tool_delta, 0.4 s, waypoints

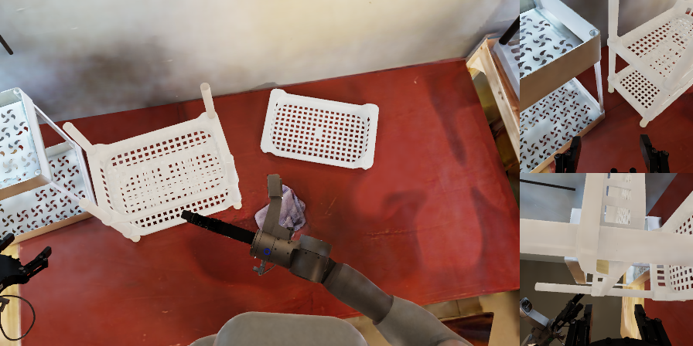R -142 900 201, -95 1 32, 4 100 9, 50. L -434 831 131, 26 60 76, 95 0 -32, 70. Camera 1084, 0 95 32, 100 0 0

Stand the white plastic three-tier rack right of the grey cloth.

R503494507501505511499
